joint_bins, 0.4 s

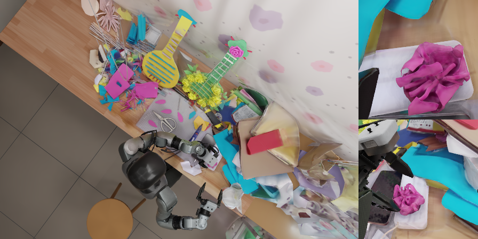R joints 19 -20 -63 -37 35 38 70, 175 -274 185, 88 40 -26, 40 -91 -6, 82. L joints -70 -7 -46 25 -16 54 -30, 264 -190 70, 9 -72 -68, -99 -13 0, 80. Camera 219 21 1373, 5 6 -100, 74 -67 0

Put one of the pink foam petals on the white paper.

128 128 128 128 128 128 128 255 128 129 128 127 128 129 128 250
